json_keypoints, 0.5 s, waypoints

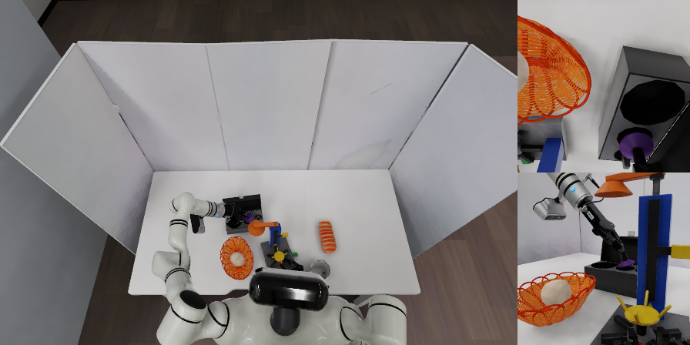R 250 -34 51, 73 65 -21, 66 -75 -1, 25. L 441 144 113, 21 -62 -76, 95 32 0, 9. Camera -84 42 1311, 52 3 -85, 2 -100 -2
{"right": {"points": [162.7, -112.1, 76.0, 235.4, -17.2, 51.0, 265.4, -51.1, 50.7]}, "left": {"points": [415.8, 217.9, 203.7, 454.5, 148.3, 112.7, 426.7, 139.0, 112.7]}}

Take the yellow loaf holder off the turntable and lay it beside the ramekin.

{"right": {"points": [172.7, -104.9, 73.3, 245.3, -9.8, 48.4, 275.9, -44.6, 48.1]}, "left": {"points": [416.1, 216.9, 203.4, 449.2, 147.3, 110.9, 430.4, 140.5, 111.5]}}
